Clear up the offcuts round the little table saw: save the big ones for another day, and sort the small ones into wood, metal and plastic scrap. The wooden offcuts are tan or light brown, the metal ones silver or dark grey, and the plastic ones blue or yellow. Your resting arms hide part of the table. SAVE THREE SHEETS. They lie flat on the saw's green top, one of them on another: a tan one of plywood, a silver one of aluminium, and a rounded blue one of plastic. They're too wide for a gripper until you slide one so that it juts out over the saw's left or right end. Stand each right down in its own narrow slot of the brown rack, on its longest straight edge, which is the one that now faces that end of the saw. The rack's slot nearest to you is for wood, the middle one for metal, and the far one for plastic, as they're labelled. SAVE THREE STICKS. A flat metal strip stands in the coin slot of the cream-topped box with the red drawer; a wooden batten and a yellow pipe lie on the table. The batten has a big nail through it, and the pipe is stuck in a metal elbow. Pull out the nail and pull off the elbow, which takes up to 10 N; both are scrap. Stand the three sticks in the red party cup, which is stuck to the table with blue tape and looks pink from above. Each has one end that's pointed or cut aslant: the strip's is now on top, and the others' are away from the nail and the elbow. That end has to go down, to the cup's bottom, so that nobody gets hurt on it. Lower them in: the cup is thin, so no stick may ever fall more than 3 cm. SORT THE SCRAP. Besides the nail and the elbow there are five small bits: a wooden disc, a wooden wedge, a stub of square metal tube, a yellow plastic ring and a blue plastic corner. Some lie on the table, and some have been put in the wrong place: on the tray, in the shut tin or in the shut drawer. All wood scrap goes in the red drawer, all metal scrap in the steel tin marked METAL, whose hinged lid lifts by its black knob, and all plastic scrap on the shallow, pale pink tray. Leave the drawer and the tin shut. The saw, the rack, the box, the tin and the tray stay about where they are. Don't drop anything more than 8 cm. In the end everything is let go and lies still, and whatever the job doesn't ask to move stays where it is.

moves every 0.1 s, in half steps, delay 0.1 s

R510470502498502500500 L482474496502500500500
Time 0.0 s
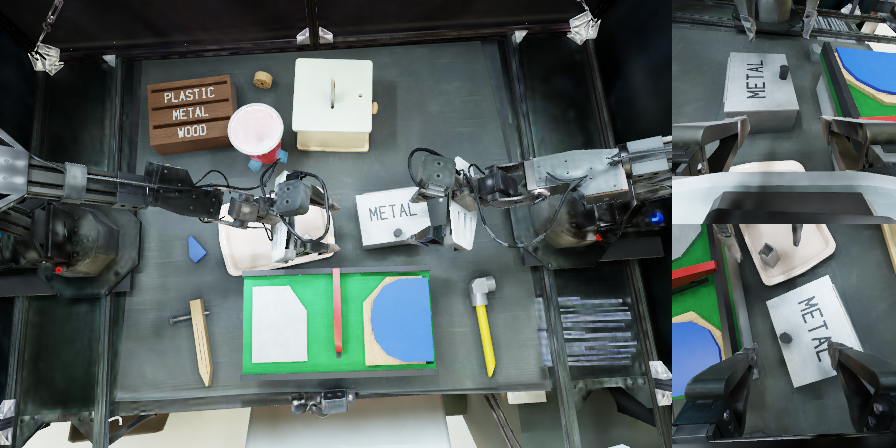C579 R530685290436576492515522596068 L500689287587549494500512599067

R522440502496504499500 L465448493505502503500
R510448500486520487470 L427450487526510511491
R493472495475536473470 L397472485549516522491
R485496491471544462483 L377498481557524532495
R482502488471548460500 L371506482558530536500
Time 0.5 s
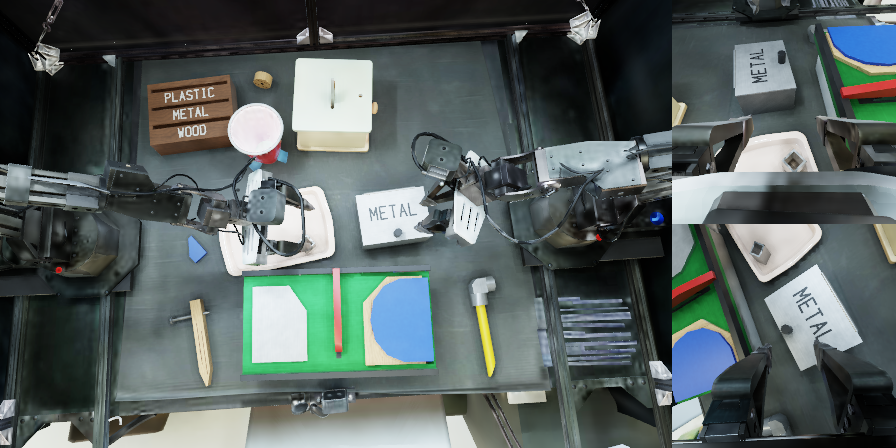C579 R533680290448585493538531587038 L482684286579562501507490599059

R480502488475552460500 L371520482551534543500
R480504486478554459500 L373528483542534547500
R480506488484556460500 L376538479533538551500
R480504490487556461500 L375546481530542555500
R478504487493558462500 L381554482521542557500
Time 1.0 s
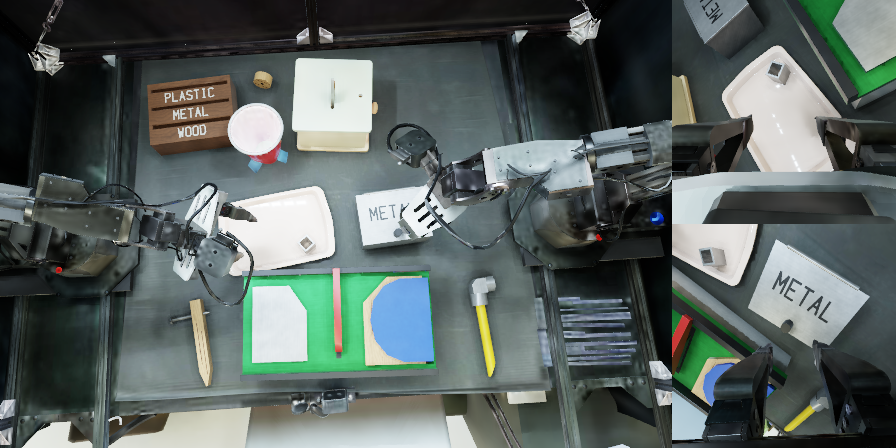C579 R530682288476597495582523553038 L454691283552585506546466582059

R480504490497560463500 L387558481518544563500
R482506488500552467500 L397554483510542563500
R484508491504544472500 L405548483505540564500
R493514493503524484500 L421542486499532557500
R501520496504510493500 L437536489496526548500
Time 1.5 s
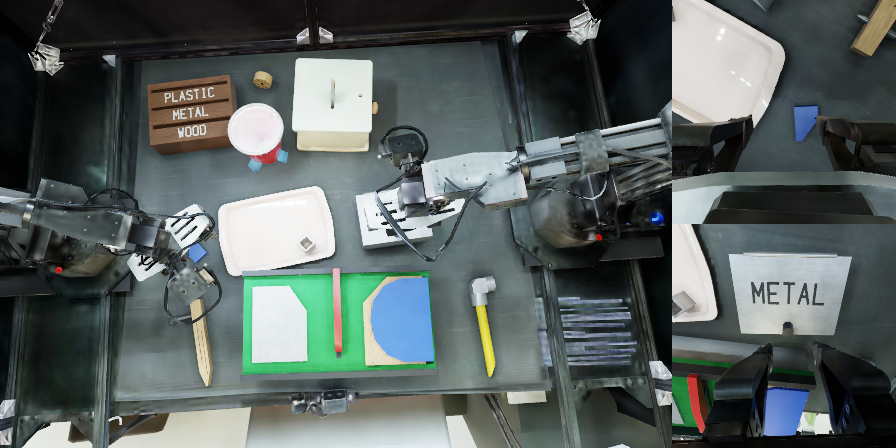C579 R527686287500600500599500516038 L431702280509600503580491559059

R501510496 L459532492496516530500
R501504496 L478530498499506516500
R501500496 L490520500498500508500
R501500496 L494512501
R501498496 L494506501
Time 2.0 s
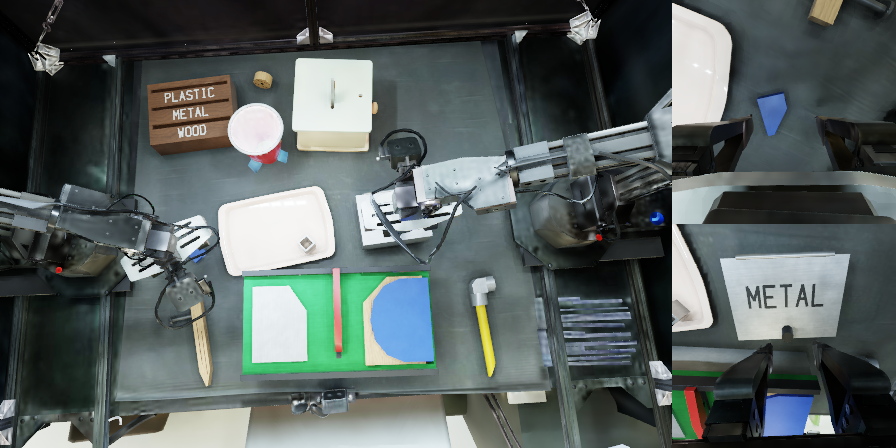C579 R527687287501600500599499514038 L425706279496600501585503553059

R503498496 L497504504
R501498496 L497504504
R501496496 L497502504
R503498496 L497504504
R503498496 L497504504
R501498496 L498502502
R501498496 L496502501
R501496496 L498504502
R501496496 L498504502
R501496496 L498502502
R501496496
R501496496 L498502502
R499508496
R495518495500498502500 L498502502
R495532495 L498502502
R497540495 L498502502
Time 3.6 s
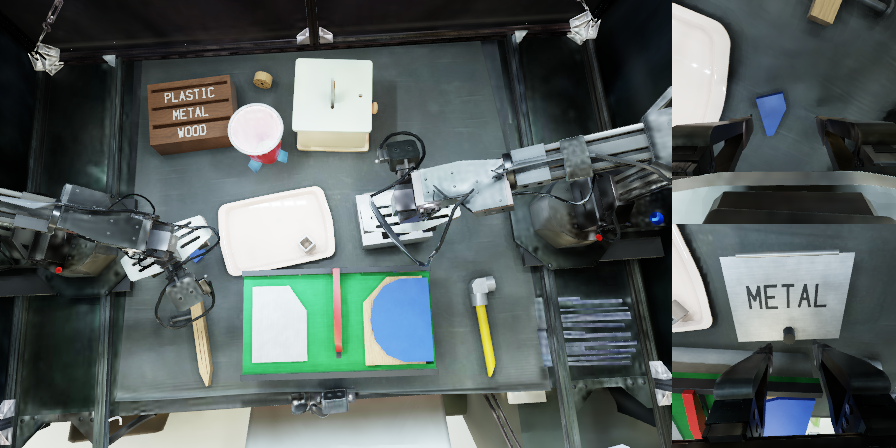C579 R527690287500600500599500514038 L425707279496600501585503553059

R499536496
R501532494
R501518494500500502471
R503508495500498502471
R503502496500500502484
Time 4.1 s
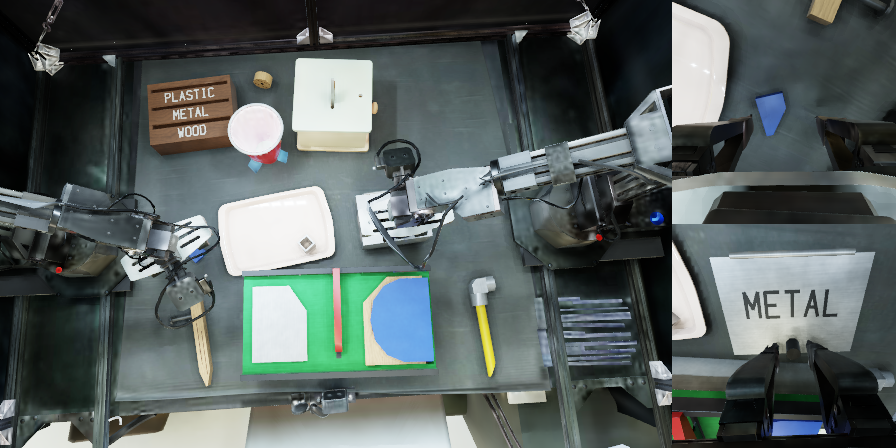C579 R526696287500600500599500514020 L425707279495600501584503553059

R501500496
R501500496
hold
R496478499500500502505
R489454506499500504500
R489434512
R489422516499500506500
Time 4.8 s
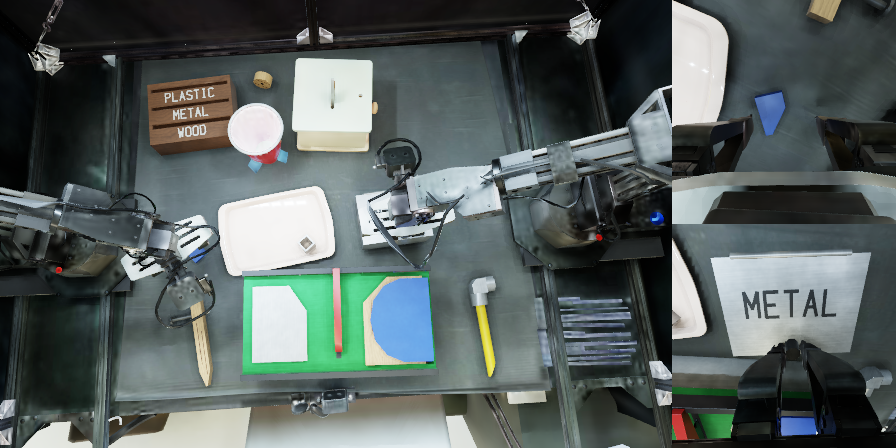C579 R526693287500600500599500514014 L425707279495600501584504554059

R487420524499500506500
R488422528499500506500
R487428536499500506500
R485430544498500508500
R486446550483498503500
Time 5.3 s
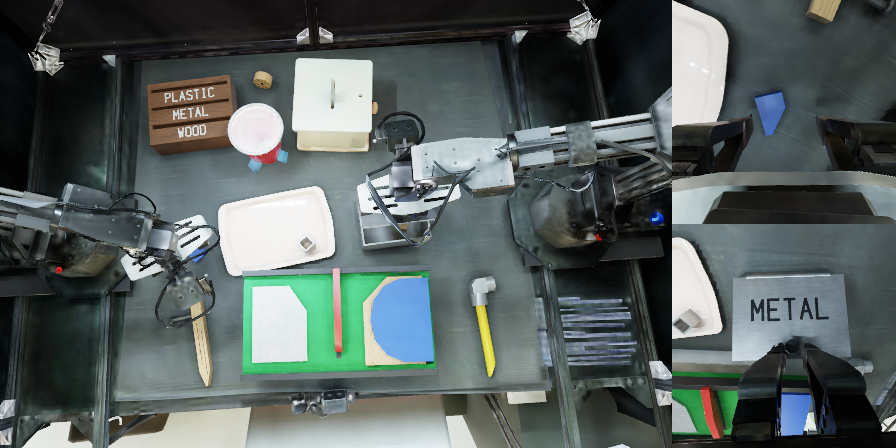C579 R525682293501600500599500514014 L425707279495600501584504553059

R487456556469498500500
R487470556455502499500
R487482553448502496500
R488488551444502495500
R490496551442502494500
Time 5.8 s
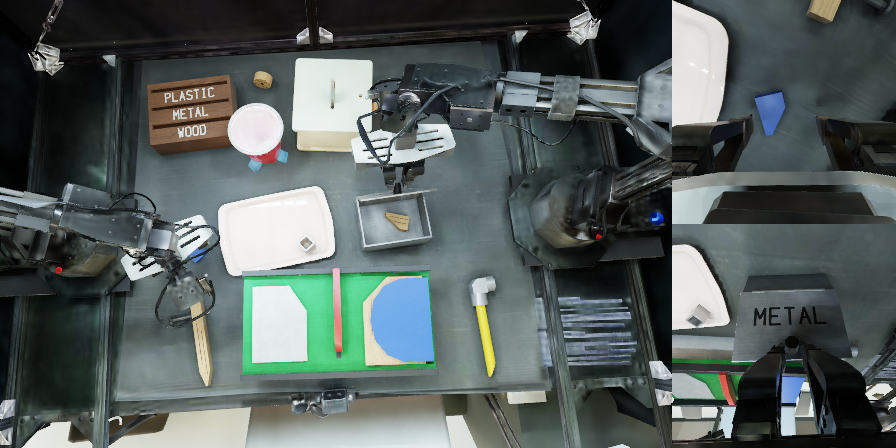C579 R524677304504596471599500515014 L425707279495600501584504554059

R490500549442502494500
R490502549442502494500
R493502537454500495500
R494502527464500497500
R497498516480500500520
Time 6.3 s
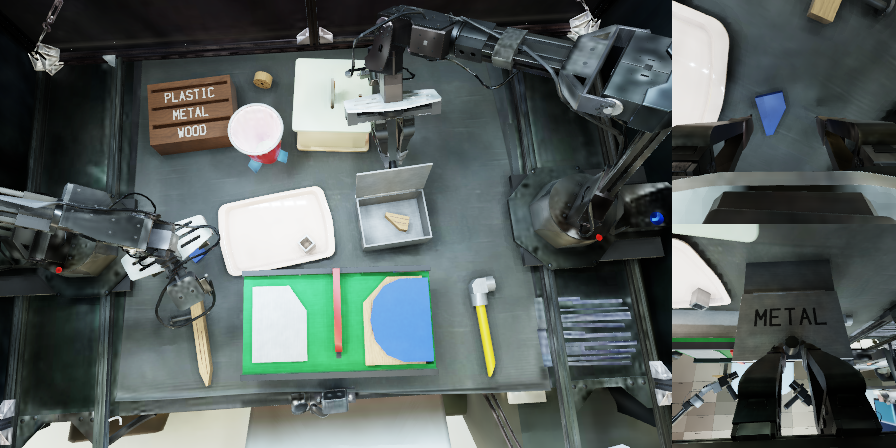C579 R522677313508576435599501514014 L425707279495600501584504554059

R496496507492500500520
R496492501497498504513
R496488499
R496488501
R496488499
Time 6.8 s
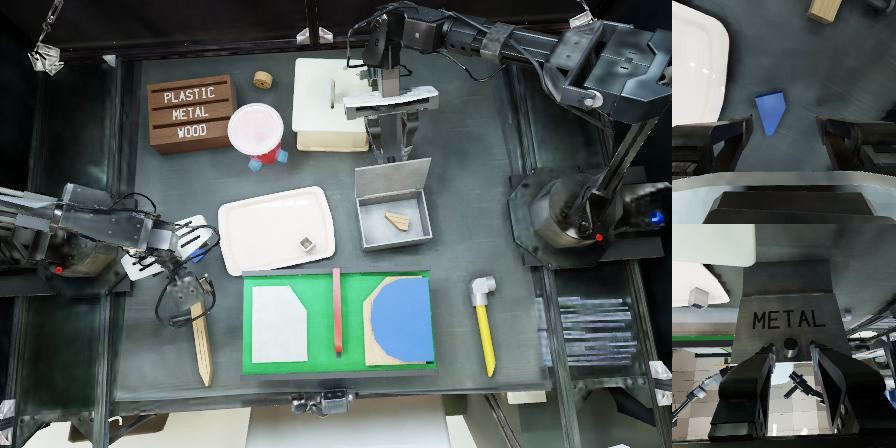C579 R523679315509572431599500514033 L425707279495600501584504554059

R496488499
R496488499
R496488499
R496488501
R496490501
R496490501
R496490501
R496490501
R498492500
R498492502
R498492502
R498492502
R498492502
R498494500
R498494500
R498494502
R500494502
R498494500
R497480514 L514500501499486494500
R497466526 L529500500500470490500
R492464539504486513500 L526518501500464492500
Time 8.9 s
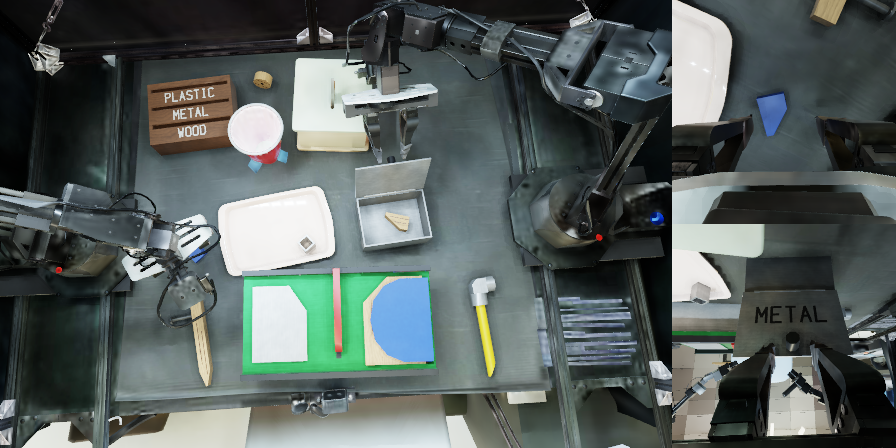C579 R522675316509572431599503515033 L427707279498600500580502560059

R487468544509472526500 L511538504500464498500
R482480539513456537500 L503544505500478500500
R478488528516446544500 L495542505502490502500
R476492526515442546500 L491528504502496502460
R475492522515440546500 L489516504502498502460
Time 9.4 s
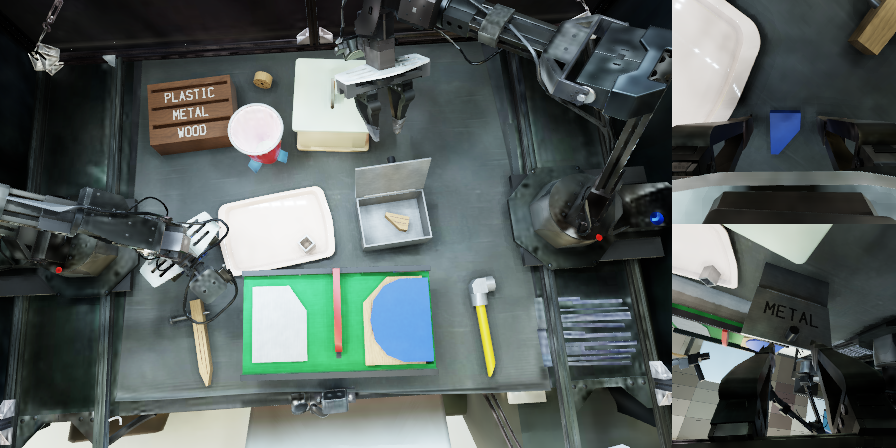C579 R518671324509579440584527547033 L429713279500600500570500571045

R473494523516438544500 L489508504502498502460
R473494525518438544500 L489508504502500502472
R473492525518436542500 L491508504502500502472
R471492525516436540500 L491508504502500502472
R472494527517434536500 L491508504
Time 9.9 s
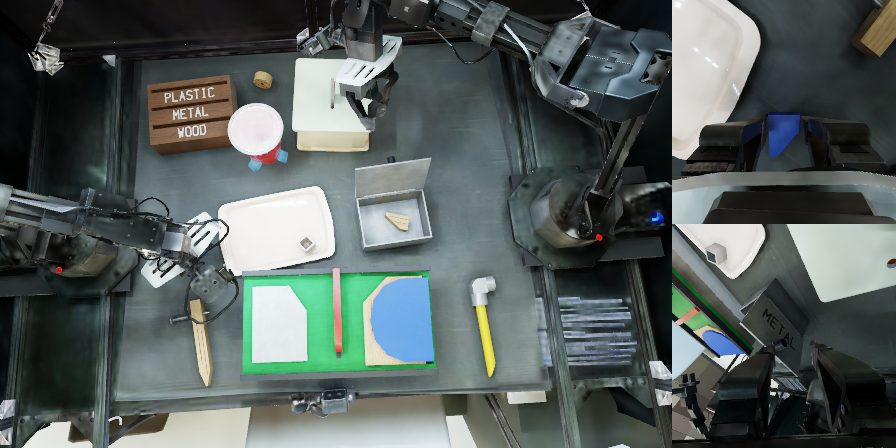C579 R513669330507588453538541583033 L429713278500600500570500572029

R472490527517434536500 L491508504
R470488527518432534500 L497482504500500500490
R471490525518432532500 L504458503500500498490
R471492525518432530500 L531438508500500488490
R471490525519430528500 L556432513502502480490
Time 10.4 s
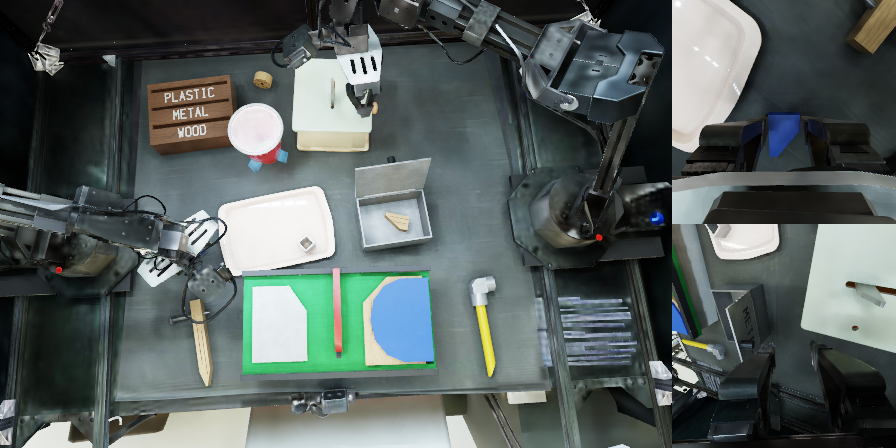C579 R509668336505594466485534593033 L430710279500600500570500572029

R470490527517430526500 L591442526504506472490
R471490525518428524500 L613452535505508466490
R471490525518428520500 L611466535506506469490
R471490525520428520500 L598476530506506473490
R471488525521426518500 L556498517505506485490
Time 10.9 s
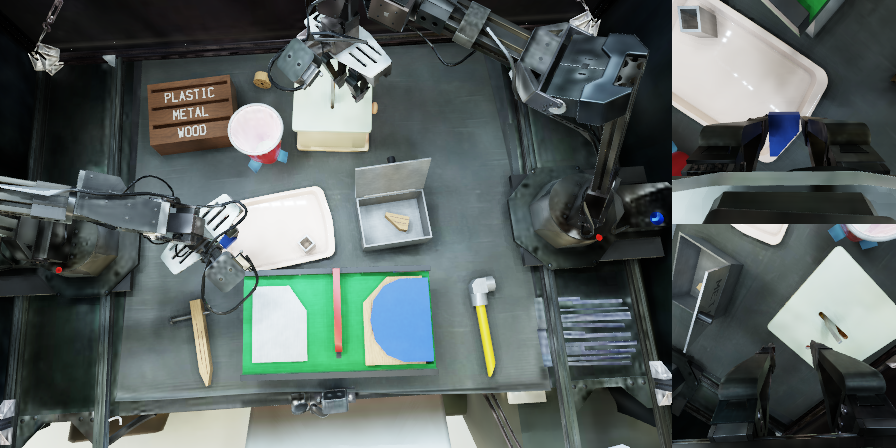C579 R503667342503598482427514566033 L451699284522597502572482568029

R470488527519428516500 L522516511503502495490
R470490527520428512500 L507514505
R471488525520428510500 L499510504
R473492523519436508500 L497506504
R476498520517444506500 L499504504
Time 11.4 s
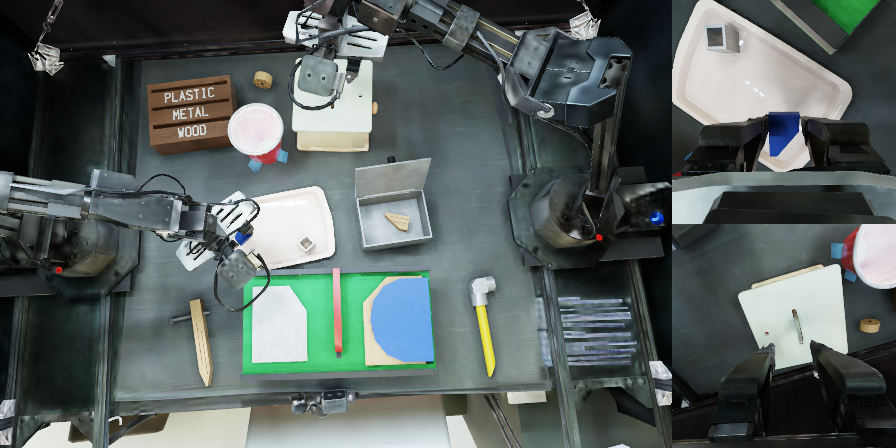C579 R497665349500600496401501516033 L455700285525597503572480567029

R486510509510466502500 L499504504
R496518501506484501500 L497504504
R498514498 L497502504
R501506494 L497502504
R501496496 L497502504
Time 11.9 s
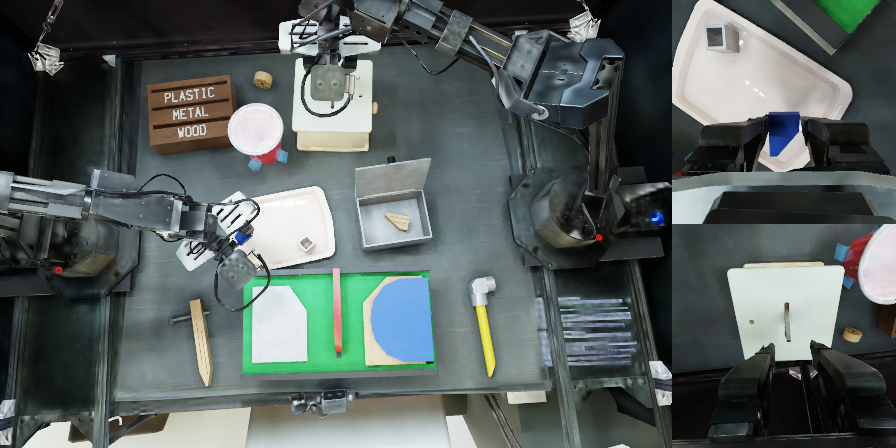C579 R496669351499600500400499502033 L455701285525597503572480567029

R501494494 L497502504
R501492496 L497504504
R499490494 L498502502
R503492496 L498502502
R501492494 L495504503
R499492494 L496504501
R499492494 L497502504
R501490496 L495504503
R499490494 L498502502
R501490496 L498502502
R502504500500500500500 L497522504
R503518507500502502500 L495542503
R505532507 L495550505
R503540505 L499548504500500502490
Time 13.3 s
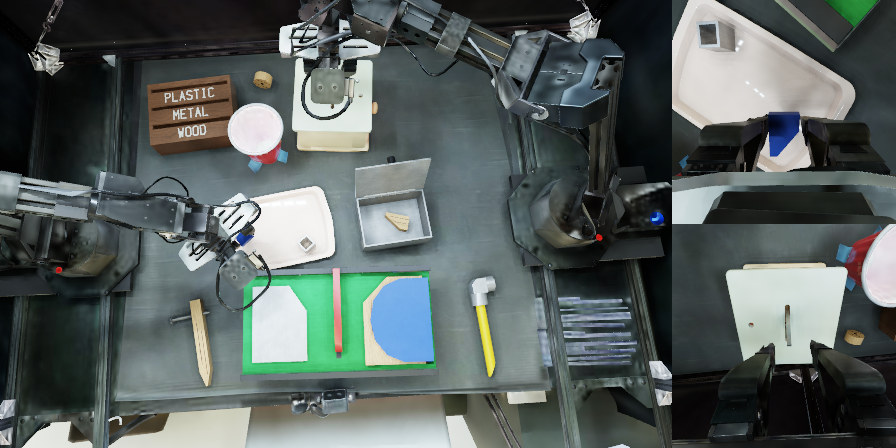C579 R496672351500600500400500502033 L455705285525597503572479566029

R504538503 L499538504
R504538503 L495530503
R505532503 L495518503500500502514
R504526503 L495510503500500502509
R505512503500502502466 L494506501500500502506
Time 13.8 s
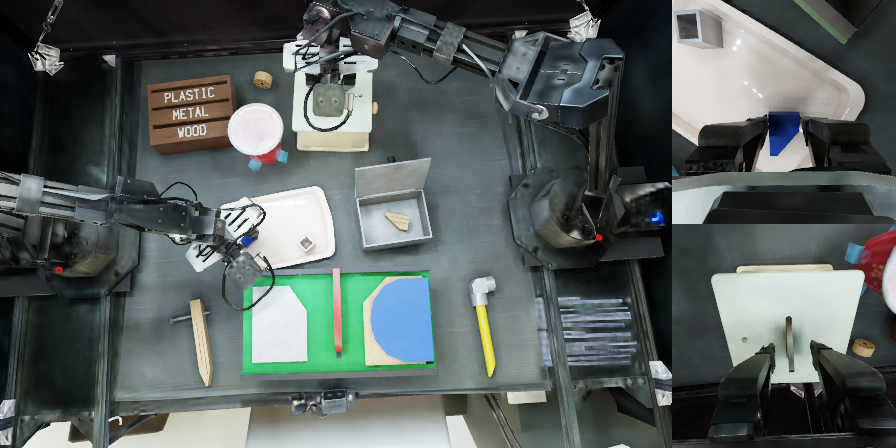C579 R496682351499600499400499502033 L455711286525597502572480566034

R504500503500502502466 L496504501
R504494503500502502480 L496504501
R504494503 L496504501
R504496501 L496504501
R504494501 L496504501
R502466502502502502496 L496504501
R497436504 L496504501
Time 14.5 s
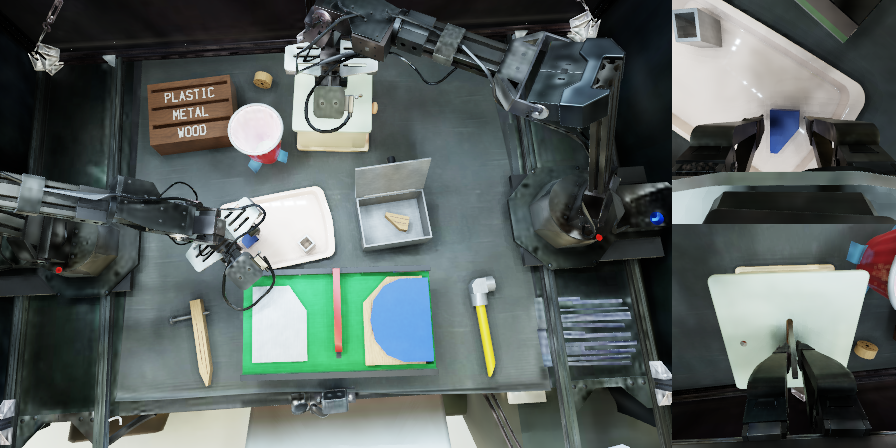C579 R496683351499600499400499502005 L455711286524597502572480566037

R497410504 L496504501
R498398502 L498502502
R500396502 L496504501
R500394502 L494504501
R493386495506504511496 L494504501
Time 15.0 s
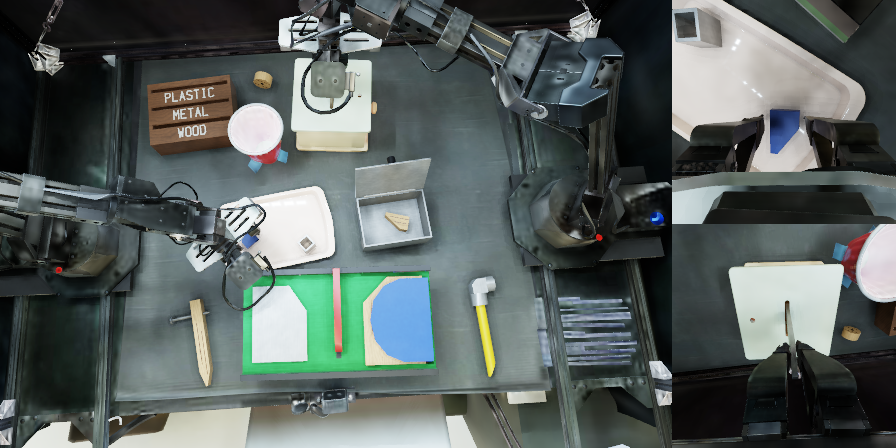C579 R496663351498600500400498502005 L455711286524597502572480566037

R486374489510506522496 L496504501
R465400473511522537496 L496502501
R444420454510534551496
R429440435506542560496 L500472500500500498500
R426454422500544563496 L504440501501498494500
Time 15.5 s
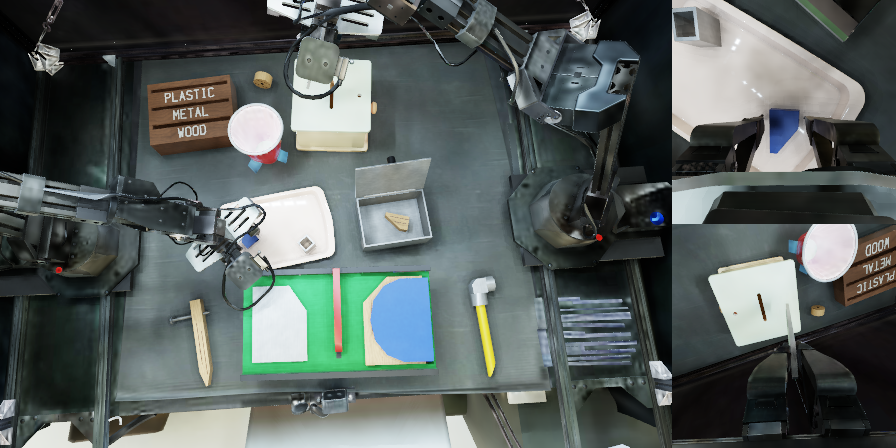C579 R487646346473596509406472521005 L454711286524597502572481566037

R435460418491544565496 L508412500495488474500
R446462416484542568496 L510402500488480459500
R462458413476540569496 L513400498480472445500
R473456409470536567496 L518400504478468438500
R490458406462530566496 L522394504475466434500
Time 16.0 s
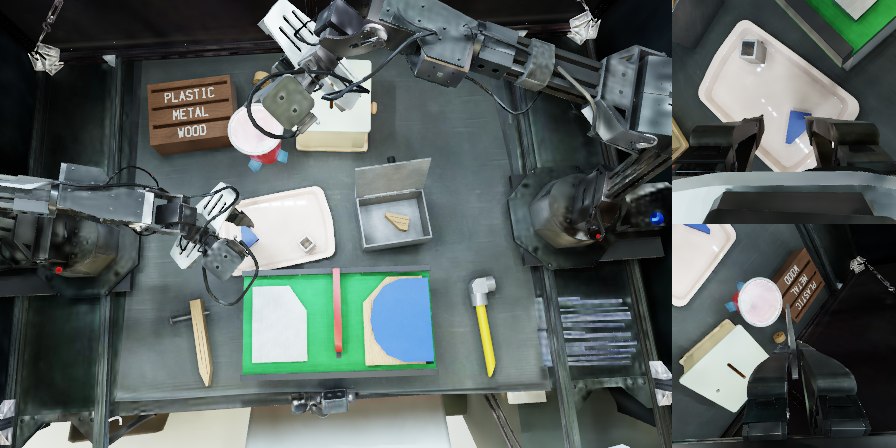C579 R476641330438578514438441552005 L457693286547588500557469576037

R501456404460526567496 L520394504473468433500
R517456407454522566496 L520390504471470433500
R529458408451518563496 L520386504468472434500
R544462413445512560496 L520380502466476436500
R554462415443508558496 L521378498464478436500
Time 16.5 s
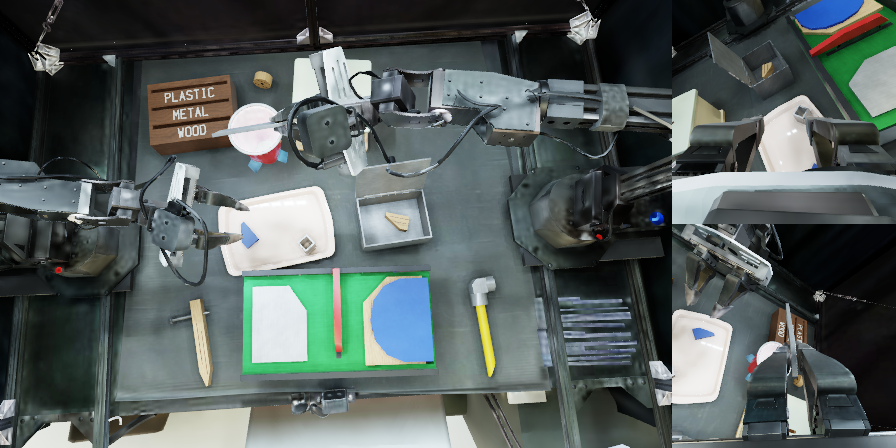C579 R479634308409541507483447583005 L463666286587549500517469594037

R569468422440504555496 L525368499460480435500
R579468424438500555496 L525360497458484434500
R588482430439492549496 L525380497462490443500
R592498439444488544496 L527394497469492451500
R572534455461490523496 L529432498484496470500
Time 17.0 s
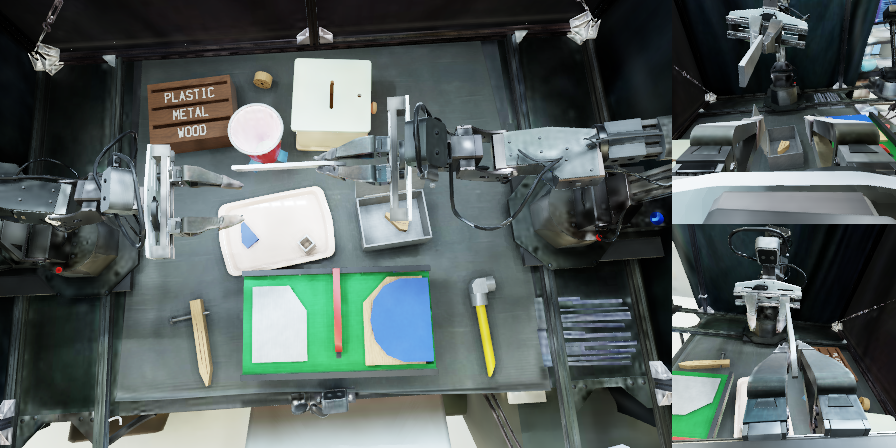C579 R496629293400504497497489599005 L468640287600507506494496600037

R551564467474492505496 L529464496493500484500
R526552483486496497496 L521484498497500493500
R510524492494498499496 L513490496
R501508494 L507490497
R501504494 L507492495
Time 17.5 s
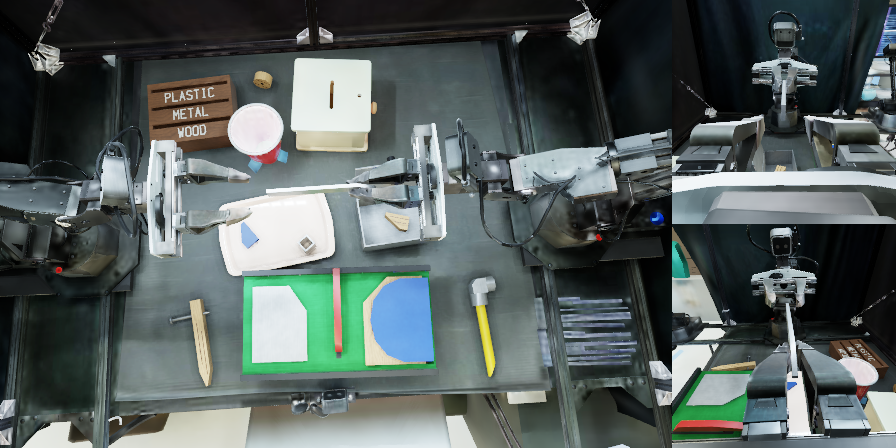C579 R502636290400501494494499600005 L471636287600501507493501600037

R502504492 L505492495
R501506494 L505492493
R499504494 L505490495
R499504494 L505492493
R499506494 L505490495
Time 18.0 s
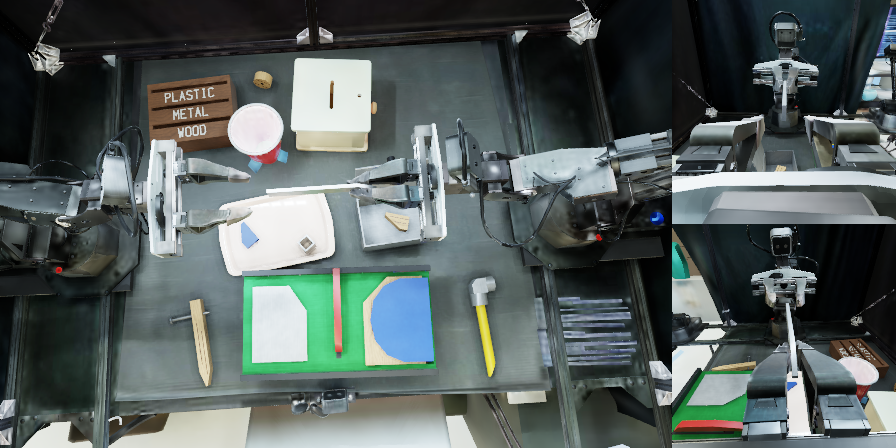C579 R502637290400501495494499600005 L471637288600501508492501600037

R499504494 L505492495
R499506494 L505492495
R499502496 L505492493
R499504494 L505492495
R499506494 L519494496501504496500
R499504494 L535498499504506493500
R499502494 L543498500504504493500
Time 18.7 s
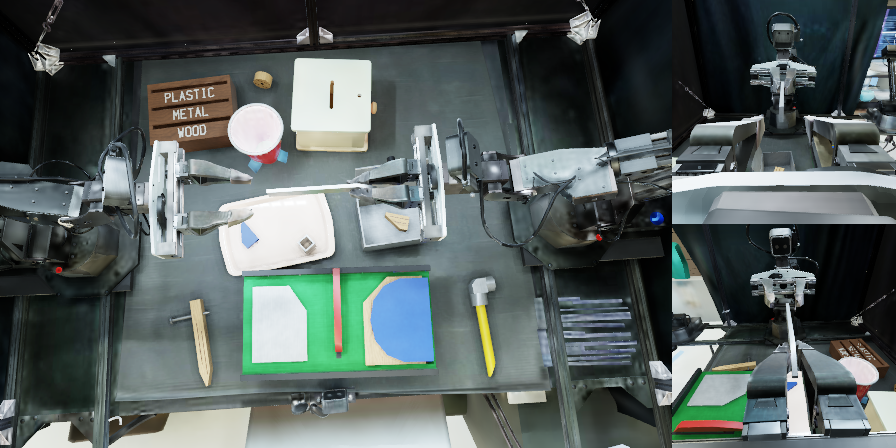C579 R502637290400501495494499600005 L472637287600501506494501600037

R499502496 L540496504505502495500
R499504496 L535492499503502496500
R499502494 L529490500
R499506494 L520492502
R499504494 L518488502
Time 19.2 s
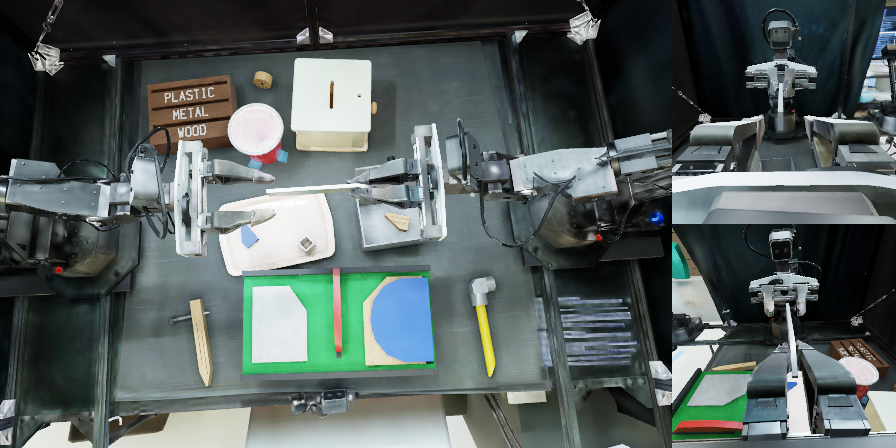C579 R502637290400501495495499600005 L479638287600499505495499600037

R499504494 L520490502
R499502494 L522488500
R499504494 L520490500
R501502496 L516490501
R499504494 L510490500501502496463
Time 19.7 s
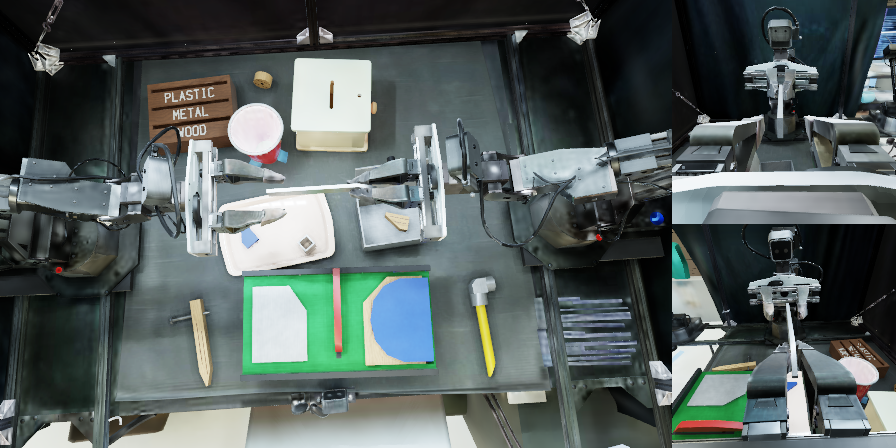C579 R502637290400501495495499600005 L483638288600499505495499600037

R499504494 L506490501501502496463
R499506494 L505490503501500496478
R498502498 L505492497
R498504498 L505492497
R499504496 L505492495
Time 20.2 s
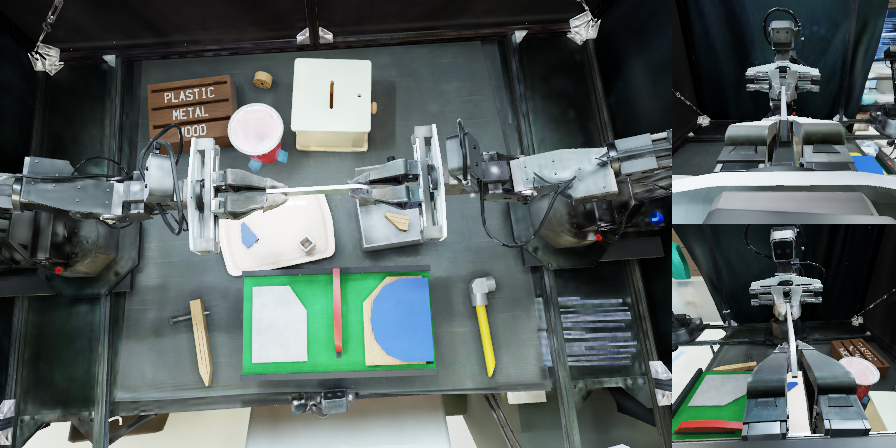C579 R502636290400501494494500600005 L483637288600498505495500600005

R499506496 L505492495
R500504498 L505490493
R499504496 L505492495
R499504496 L503490495
R499504496 L503492495
R499504496 L505492495
R499504496 L504490493
R499504496 L503492495
R499504496 L505492495
R499504496 L503490495
R499504496 L503492495
R499504496 L505492493
R499502496 L504492493
R499504496 L503490495
R499504496500498500526 L503490495
R499504496500498500526 L503492495
R498504498500498500518 L505492495
R498504498 L504490493
R498504500 L503492495
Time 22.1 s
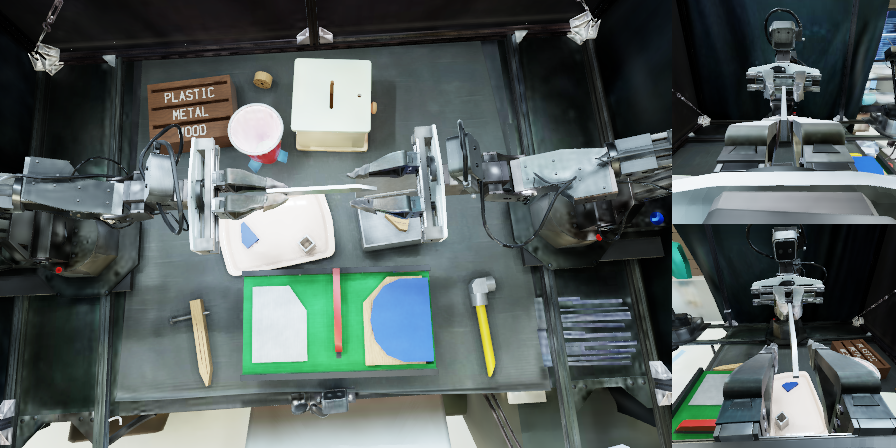C579 R502636289400501494494499600029 L483637288600498505495500600005

R498504498 L505492493
R500506500 L503490495
R526502501 L493496495502502500497
R555502503 L480500496
R561504502 L478498516507496516497
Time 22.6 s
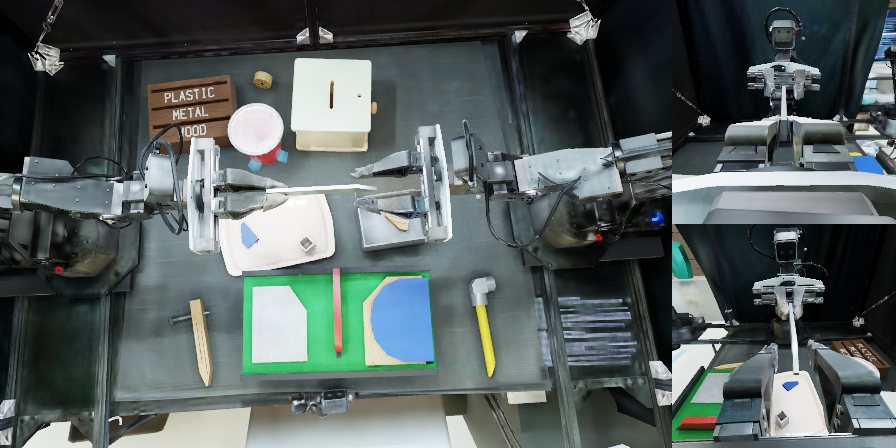C579 R505636289400501493493499600029 L482637288600499505495499600005

R555508503 L485500536514492531497
R533512500 L484502558517488548497
R513512496 L482498570518488555497
R502512498 L479506573516488562497
R498512498 L478508571513490566497
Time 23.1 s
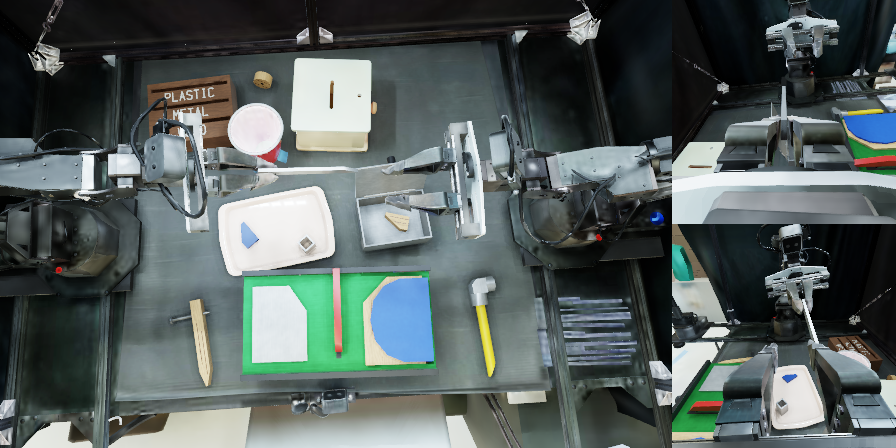C579 R514635290400500494494499600029 L478641298595530513491486599005

R498510498 L480510571510492571496
R496512497 L483512572507494575497
R498512498 L481508574503496576497
R498512498 L475508573499496575497
R499510496 L472504570493496574496
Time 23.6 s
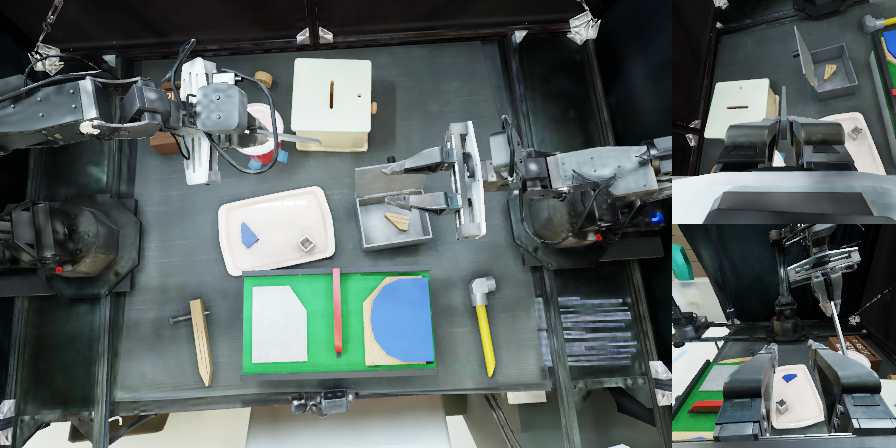C579 R514635290400500494494499600029 L472645315558580519499478597005

R498510498 L472504568489498575497
R496512497 L474502570485498575497
R496510497 L474504568481498574496
R498512498 L474502560481498564497
R497510495 L472506549481498553497
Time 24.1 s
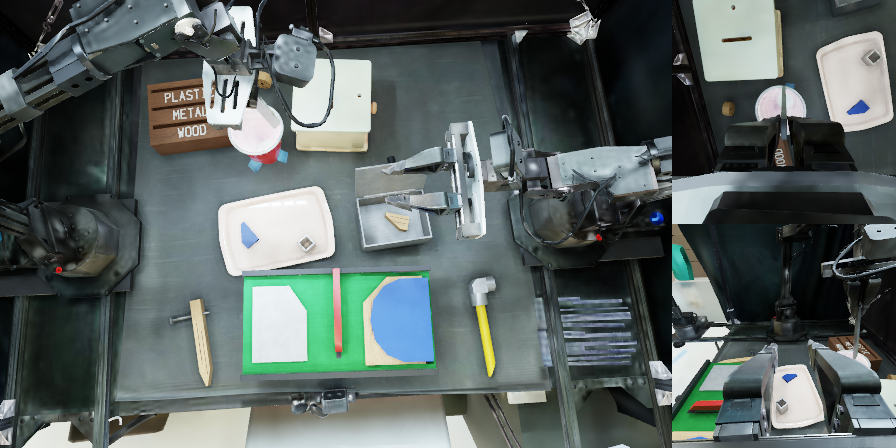C579 R514635290400500494494499600029 L466648330503600507508493599005

R496512497 L478508528487498532496
R496510497 L485510511495498513497
R496510497 L493500503
R497510495 L498496500
R496512497 L498492500
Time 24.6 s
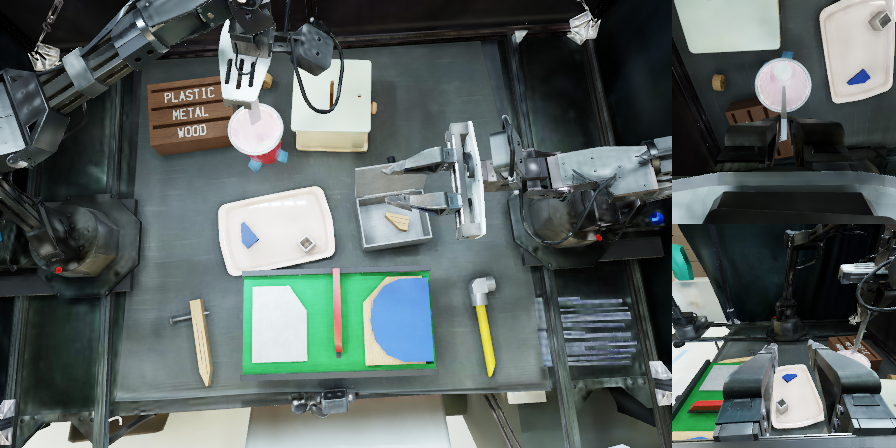C579 R514635290400500494494499600029 L464651333489599501507500600005

R496510497 L498492500
R496510497 L496492499
R496510497 L498492500
R496510497 L496492499
R497510495 L496494499
R497512495 L498492500
R496510497 L496492499
R497510495 L496492497
R496510497 L498492498
R497512495 L498492500
R497512495 L496492499
R497510495 L496490499
R497510495 L496492499
R497510495 L498492500
R492480498499500506519 L496516501
R490450500500500512519 L493540507
R487406505502502523510 L495562503
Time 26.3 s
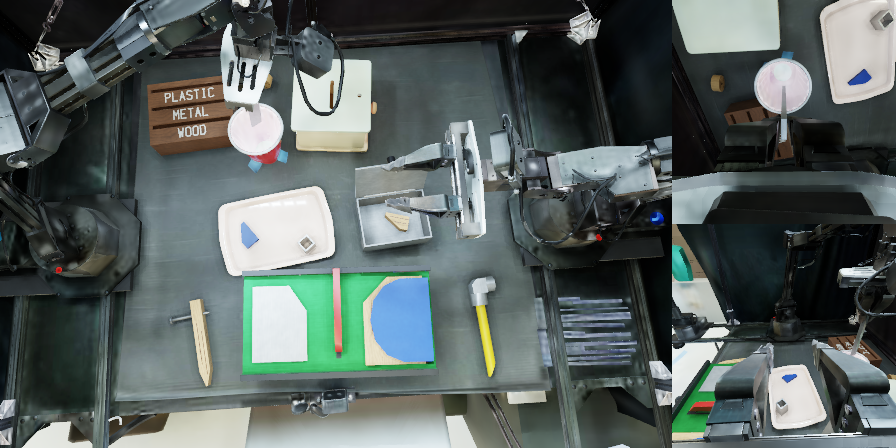C579 R513633290400498494494500600046 L464656334488599500507501600005

R487378512504504529500 L500572500
R483406531510510522500 L502578498505500497497
R480446547516516511500 L505584497
R475514573526524493500 L507572495
R472568588531528480500 L505562495
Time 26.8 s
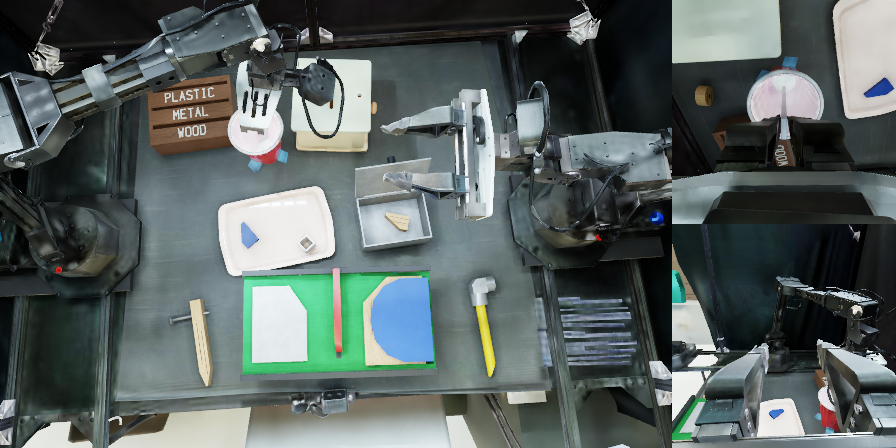C579 R511617296401486500501492600047 L464674334488599501508500600005

R478598602532530472500 L504546493
R487612607533530468500 L501534494
R498616610532530464500 L502516492
R504616611528528463500 L502504492
R517618609526526460500 L501496494
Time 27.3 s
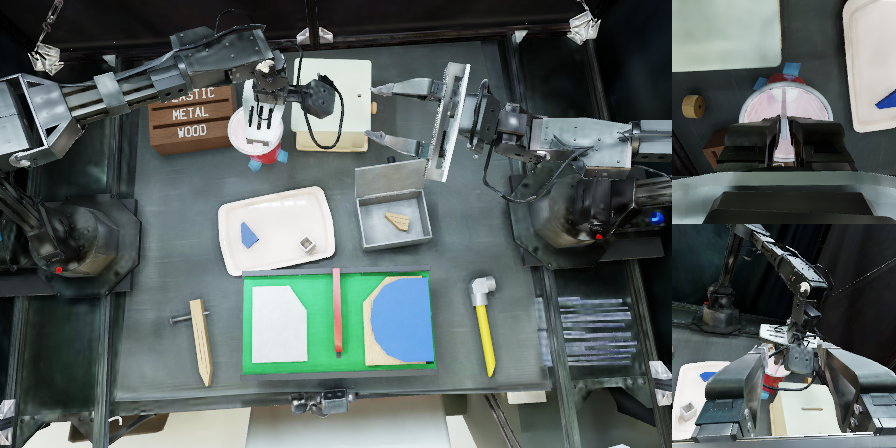C579 R509636318402504521518464591047 L464683334488599501507499600005

R525618607524526460500 L501498494
R537620601523522458500 L504496493
R544618597518522459500 L501496494
R543626582511516457500 L501496494
R538632567504514458500 L501496494
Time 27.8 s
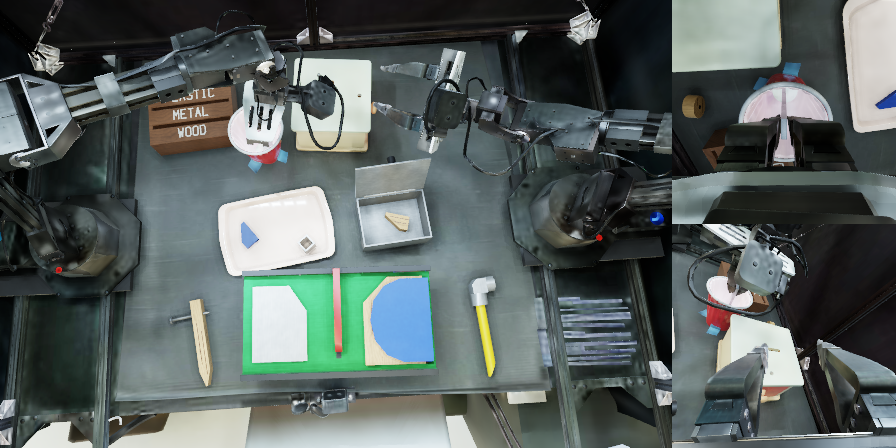C579 R515659341412526541519441579047 L464683334488599502507499600005

R528640544496508458500 L501496494
R521646529487506461500 L501496494
R515632515484504468500 L501496494
R511614506487502473500 L501496494
R508580502491500482500 L501498494
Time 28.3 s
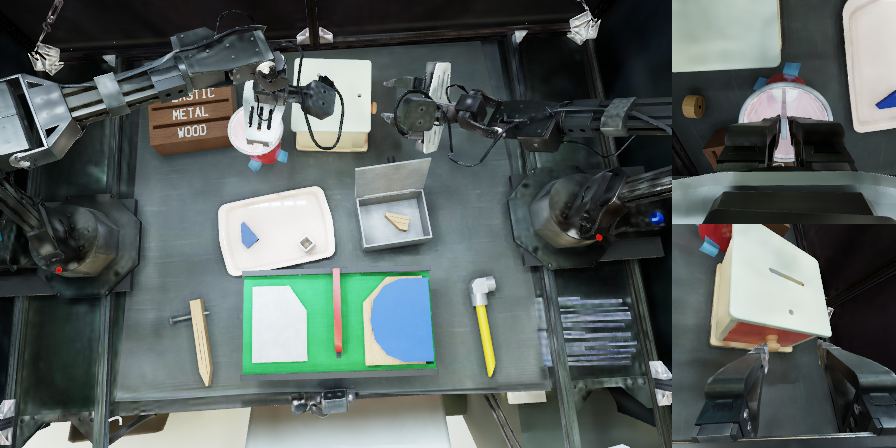C579 R521690349427554542504442581047 L464683334488599502507499600005

R505554503494500489500 L501496496
R502528502497502495500 L501496494
R501512504 L501496494
R500504502 L501496496
L501496494
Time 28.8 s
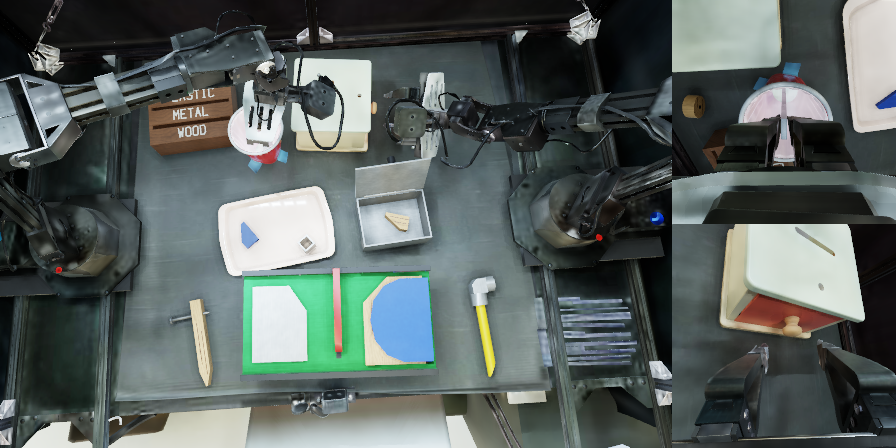C579 R522696349430559541501444583047 L464683334488599502507499600005

L501496496
R498502502 L503496495
L501496494
L501496496
L501498494
L501496494
L501496494
L501496494
